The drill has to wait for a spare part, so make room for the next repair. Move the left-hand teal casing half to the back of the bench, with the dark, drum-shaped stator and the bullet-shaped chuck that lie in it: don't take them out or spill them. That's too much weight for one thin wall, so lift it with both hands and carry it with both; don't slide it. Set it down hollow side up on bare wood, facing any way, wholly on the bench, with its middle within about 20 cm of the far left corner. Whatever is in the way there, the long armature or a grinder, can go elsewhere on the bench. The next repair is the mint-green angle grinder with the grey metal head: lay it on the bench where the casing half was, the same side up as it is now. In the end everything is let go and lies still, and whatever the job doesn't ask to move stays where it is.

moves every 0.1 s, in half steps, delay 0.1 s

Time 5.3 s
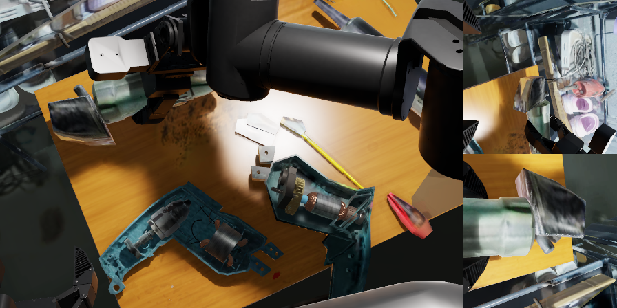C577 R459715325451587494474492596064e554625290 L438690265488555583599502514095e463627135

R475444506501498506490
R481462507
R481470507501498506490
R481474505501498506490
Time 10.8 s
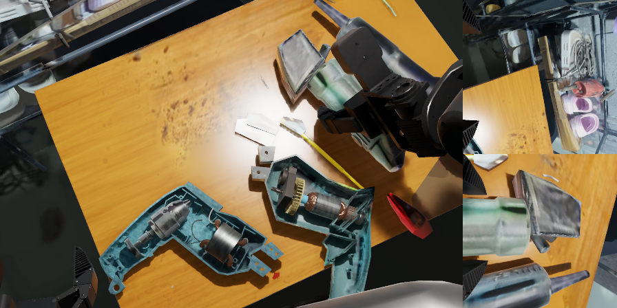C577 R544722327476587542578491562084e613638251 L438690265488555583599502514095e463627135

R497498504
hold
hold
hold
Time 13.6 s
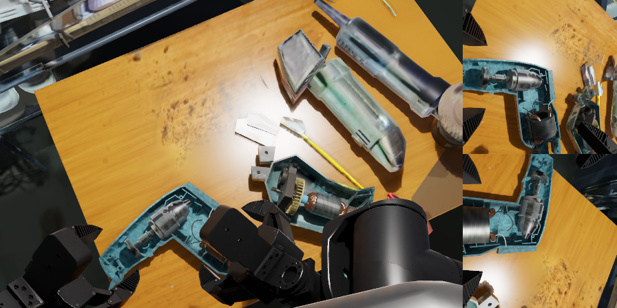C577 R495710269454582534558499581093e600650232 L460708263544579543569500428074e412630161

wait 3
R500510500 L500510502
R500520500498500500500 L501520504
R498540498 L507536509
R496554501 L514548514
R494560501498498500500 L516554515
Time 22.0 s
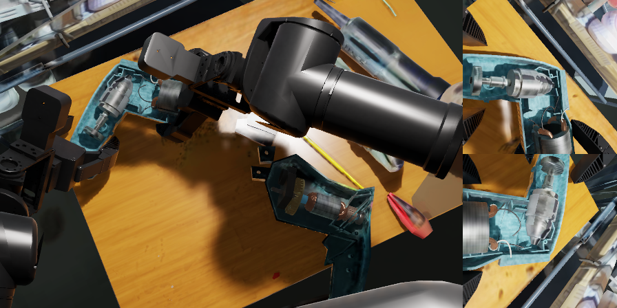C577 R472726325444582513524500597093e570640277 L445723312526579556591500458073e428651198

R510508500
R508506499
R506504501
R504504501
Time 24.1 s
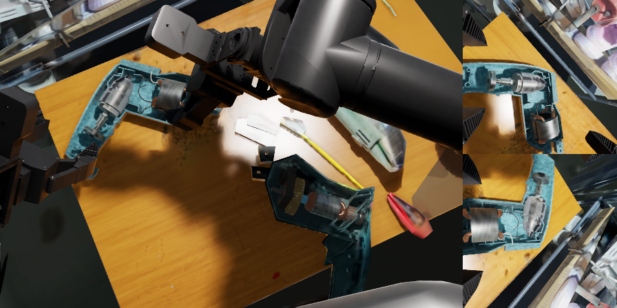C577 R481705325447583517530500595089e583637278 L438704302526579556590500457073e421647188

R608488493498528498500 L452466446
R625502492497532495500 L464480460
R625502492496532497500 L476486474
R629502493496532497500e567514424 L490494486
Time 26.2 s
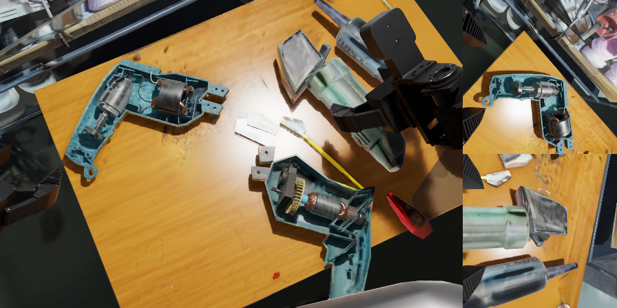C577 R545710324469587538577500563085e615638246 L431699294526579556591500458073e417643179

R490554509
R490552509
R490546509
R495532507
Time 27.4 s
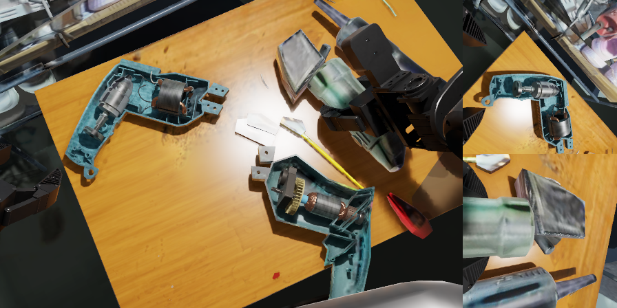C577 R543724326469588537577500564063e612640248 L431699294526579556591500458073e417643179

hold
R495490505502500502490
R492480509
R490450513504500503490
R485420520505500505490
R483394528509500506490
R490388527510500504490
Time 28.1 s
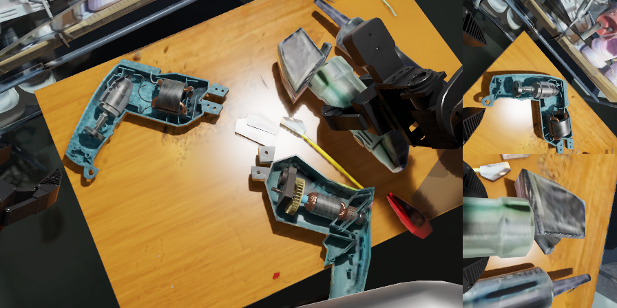C577 R543714325469588536577501564063e613639248 L431699294526579556591500458073e417643179

R492408523508498503490
R491432521507500505490
R493456519506500503490
R491472517506500503490
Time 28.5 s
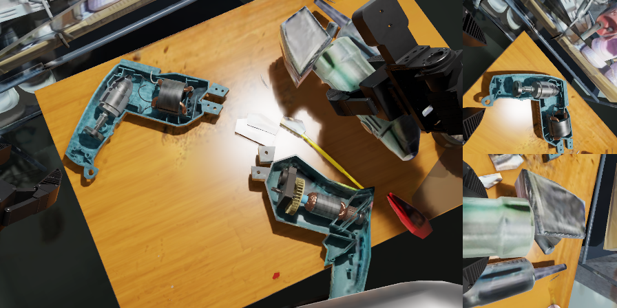C577 R543704327469587537577500564063e613638249 L431699294526579556591500458073e417643179

R490480513
R490480514506500503490
R490480514506500503490
R490480513505500505490
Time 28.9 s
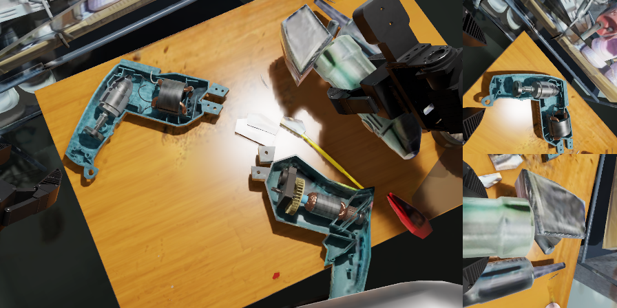C577 R543704327469588537577500564063e613638249 L431699294526579556591500458073e417643179

R492480513505500505490
R491480515506500503490
R491478519506500503490
R491478519506500503490
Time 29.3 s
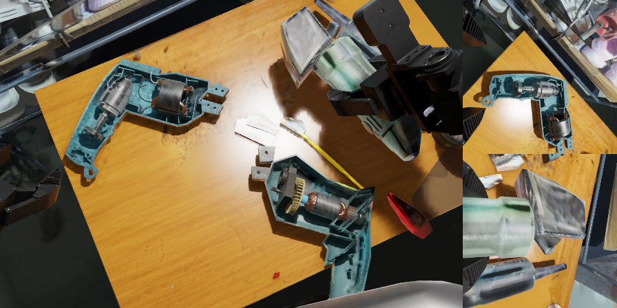C577 R543704326469588537577500564063e613638249 L431699294526579556591500458073e417643179

R491480515506500503490
R492482513
R492482513
R492482513
R492482513
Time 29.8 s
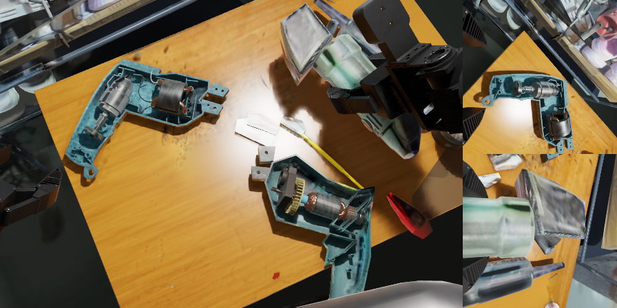C577 R543703327469587537577500564063e613638249 L431699294526579556591500458073e417643179

R492484511
R494488509
R495492507
R497494506
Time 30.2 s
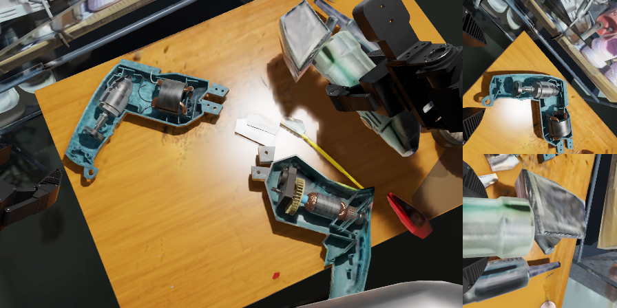C577 R542702327468587538577500564063e613638250 L431699294526579556591500458073e417643179

R497494506
R497494506
R497494506
R497494506
R497496504
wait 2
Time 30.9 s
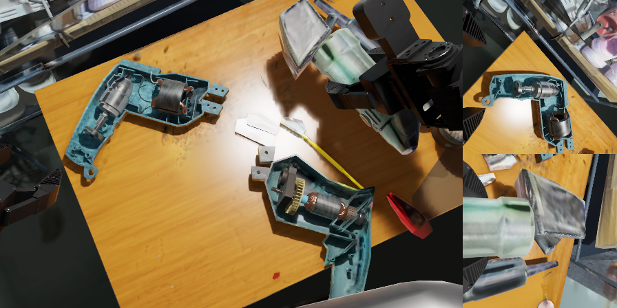C577 R542701328468586539577500564063e613638250 L431699294526579556591500458073e417643179

hold
R491498492500498500490
R482498485500494500490
R463498466498488500490
R449500451498484500490
R431498436498478500490e494500511
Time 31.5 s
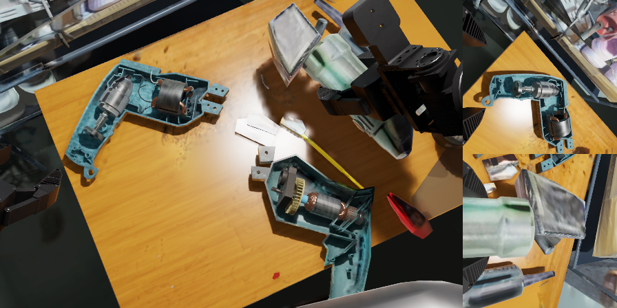C577 R536700323465586537573500568063e612639250 L431699294526579556591500458073e417643179

R423498427498476500490e491500517
R417498424498474500490
R417498426500474498490
R418500422498474498490
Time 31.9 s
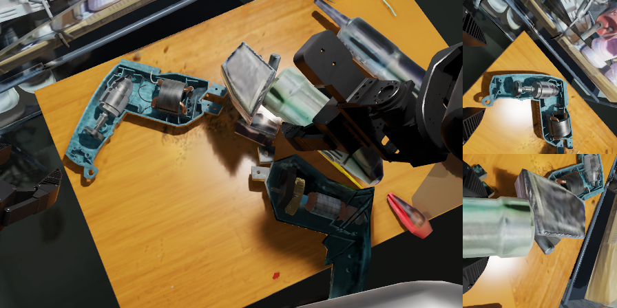C577 R520700310460586531560500580063e608641253 L431699294526579556591500458073e417643179

R418502422498474498490
R417506424498472500490e465510527
R418508422500472500490e464506533
R418512422498474500490
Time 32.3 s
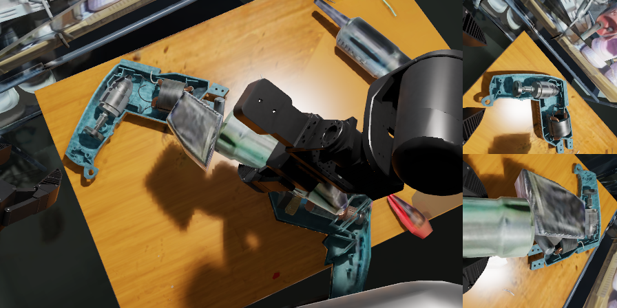C577 R504700295455587523545500589063e600644256 L431699294526579556591500458073e417643179

R418514422498474498490
R423518425498476498490
R429522426498476498490e449506528
R445536440498480498490e462496532
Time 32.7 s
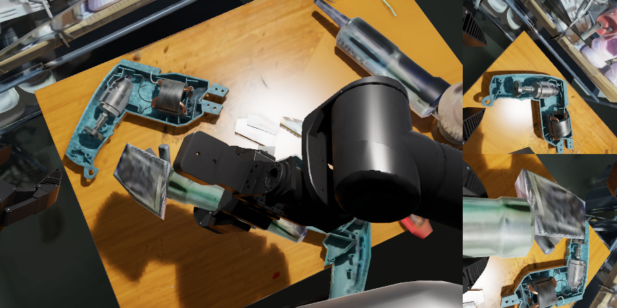C577 R488703281453587515530500595063e591646260 L431699294526579556591500458073e417643179

R455542454498484498490
R478558474500492498490
R489566480
R500566486
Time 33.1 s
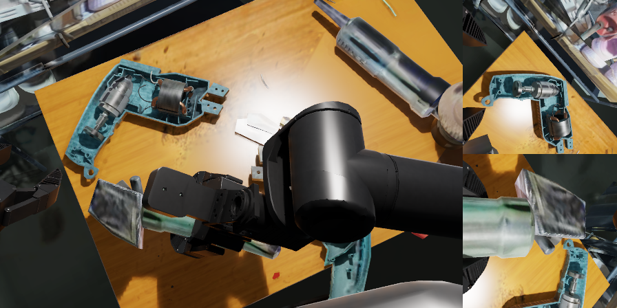C577 R481712276451586512524500597063e587646264 L431699294526579556591500458073e417643179

R504562490
R501546494
R501534494
R499520492
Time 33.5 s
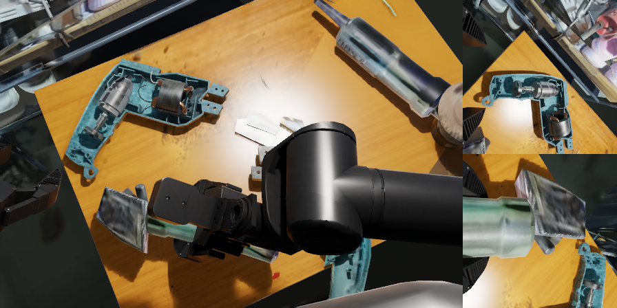C577 R482721276452587512524500597063e587646263 L431699294526579556591500458073e417643179

R499512494
R497506493
R497504493
R497502493
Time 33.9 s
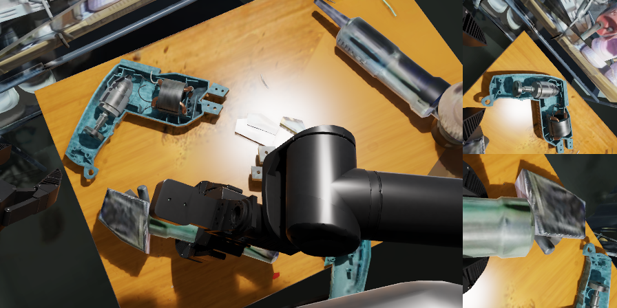C577 R482723276452587512524500597063e587646263 L431699294526579556591500458073e417643179

R497502493
R497502493
R499502494
R499502496
R499500496
R499502496
R499502496
R499502496
R499500496
R499500496
R499500496
R499500496
R499500496500498500523
R501502496500498498523
R502502498500500498521
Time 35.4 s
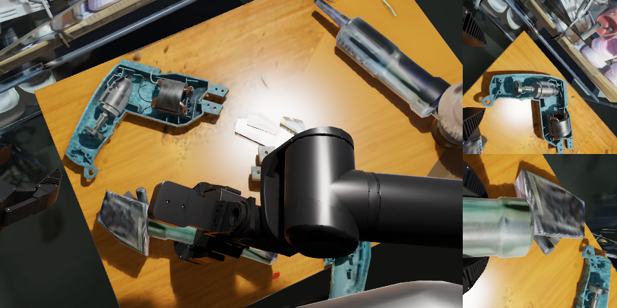C577 R479721276450586512523500597075e586646263 L431699294526579556591500457073e417643179

R517516495499500494510
R519518493497500493500
R521518493497500493500
R521520493497500493500
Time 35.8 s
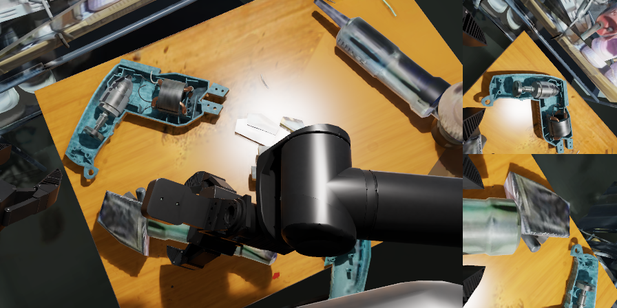C577 R479720276449585512523500597085e586646264 L431699294526579556591500457073e417643179

R522520491497498493500
R526506492499498494500
R530492493499500494500
R536462490499500494500
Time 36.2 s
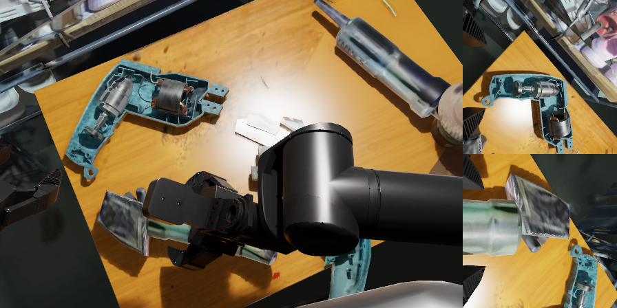C577 R479717276449585512523500597085e587646264 L431699294526579556591500457073e417643179

R543440487497500493500
R542428489
R542426493
R535450494
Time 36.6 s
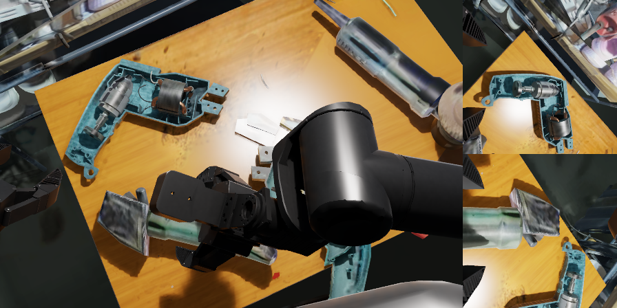C577 R485701274450586511523501597085e589645263 L431699294526579556591500457073e417643179

R527470494
R522496491499498494500e507492509
R517510493499498494500e508490513
R517520497499500494500
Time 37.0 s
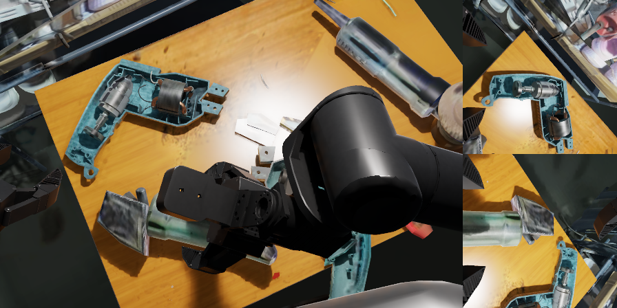C577 R487695274450586512523500597085e590645263 L431699294526579556591500457073e417643179

R515520494499500494500
R517518495499500494500
R517520495497500493500
R517520495497498493500
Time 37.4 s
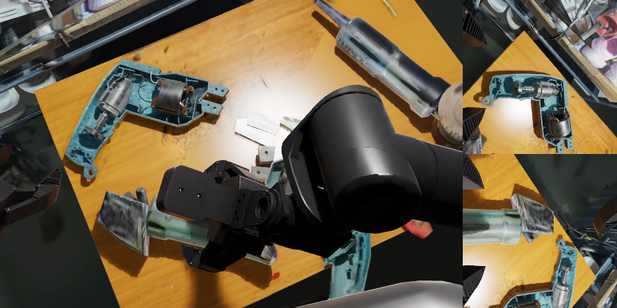C577 R486695274450586512523500597085e590645264 L431699294526579556591500457073e417643179

R517520493497498493500
R517518495499500494500
R515518494499500494500
R515518494499500494500
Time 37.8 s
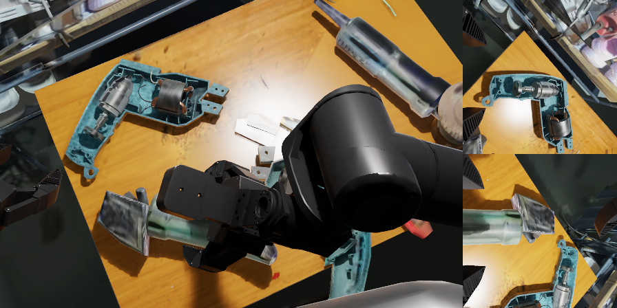C577 R487695274450586512523500597085e590645264 L431699294526579556591500458073e417643179

R515518494499500494500
R517518493497498493500
R517518493497498493500
R517518495497498493500
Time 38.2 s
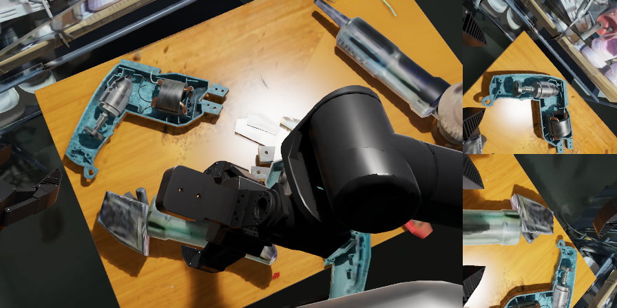C577 R486695274449585512523500597085e590645264 L431699294526579556591500457073e417643179

R517520495499500494500
R519520495499500494500
R519520495499500494500
R515518492497498493500
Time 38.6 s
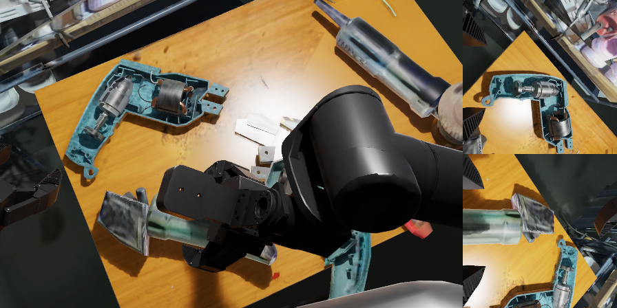C577 R487695274450586512523500597085e590645264 L431699294526579556591500457073e417643179

R515516492497498493500
R515518492497498493500
R517518495499500494500
R517518495499500494500
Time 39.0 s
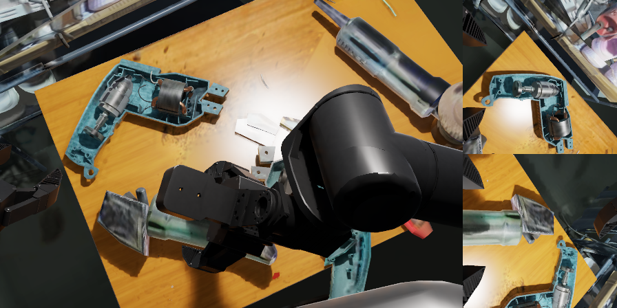C577 R486695274450586512523500597085e590645264 L431699294526579556591500457073e417643179

R517518495499498494500
R515518494499498494500
R515518494499500494500
R515518494497500493500
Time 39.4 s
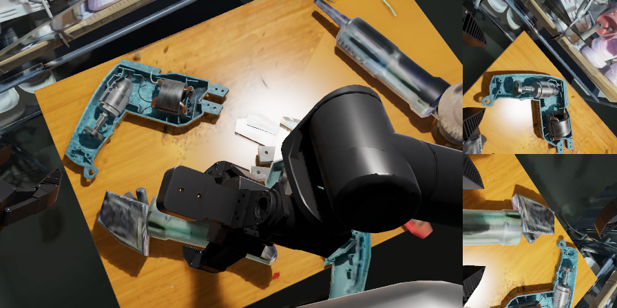C577 R486695274450586512523500597085e590645264 L431699294526579556591500457073e417643179

R517518493497498493500
R519520493497498493500
R517520495499498494500
R515518494
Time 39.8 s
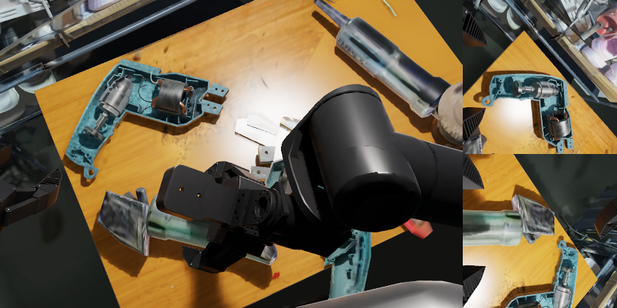C577 R487696274450586512523500597085e590645264 L431699294526579556591500457073e417643179

R515516494
R515516494
R515516494
R515516494
R515516494
R515516494
R515516494
R515516494
R511514496
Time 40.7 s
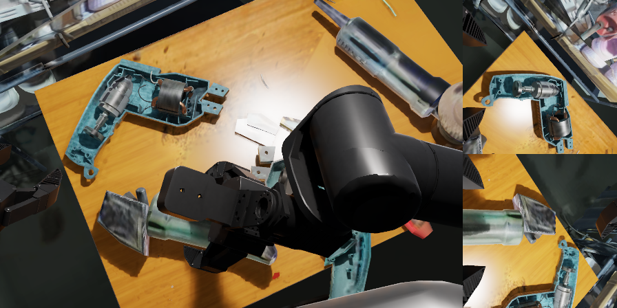C577 R487696274450586512523500597085e590645264 L431699294526579556591500457073e417643179

R509510497
R506506499
R506504499
R504504499
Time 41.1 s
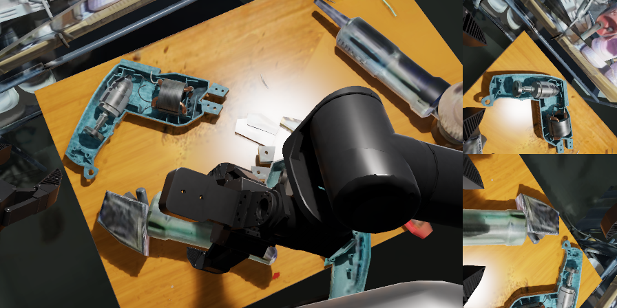C577 R488697274451587511522500597085e590645264 L431699294526579556591500457073e417643179

done
